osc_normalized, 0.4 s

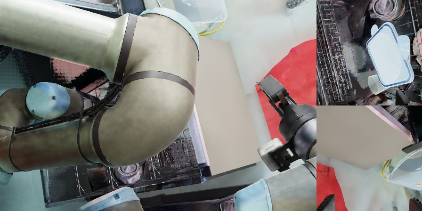R 375 -236 940, 83 -1 -55, 3 100 2, 88. L 406 -124 467, 63 -61 -47, -17 49 -86, 51. Camera -143 136 1222, 64 -35 -68, 36 -65 67

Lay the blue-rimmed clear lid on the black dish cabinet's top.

[0.000, 0.000, 0.000, 0.000, 0.000, 0.000, -1.00, 0.115, -0.027, -0.418, -0.385, -0.006, 0.052, -0.02]
